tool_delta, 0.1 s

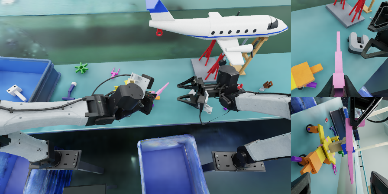R 144 551 332, -99 13 0, -12 -94 32, 70. L 25 522 303, 63 50 59, 76 -28 -58, 10. Camera 714, -1 87 49, 100 1 0

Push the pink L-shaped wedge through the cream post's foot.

R497495510499500521514 L522483465496503502490
